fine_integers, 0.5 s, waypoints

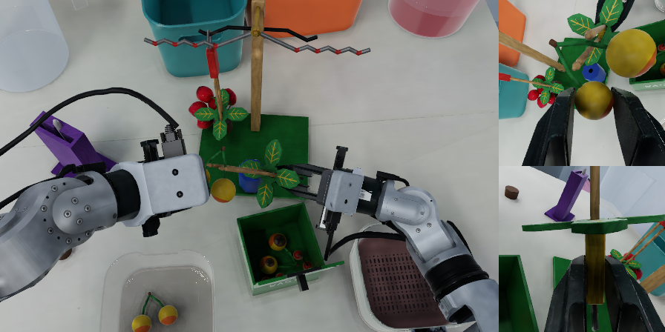R 338 -99 141, 40 91 -13, 82 -30 49, 12. L 302 7 226, 43 -64 -64, -88 -12 -46, 27. Camera 80 -32 682, 45 -4 -89, -9 -100 0
33759,-9897,14062,-14084,-15512,-17458,1170,30199,707,22599,18681,-19817,12578,2712

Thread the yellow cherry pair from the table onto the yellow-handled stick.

33727,-9914,14084,-14079,-15517,-17456,0,30604,-35,21465,18832,-19750,12488,4330
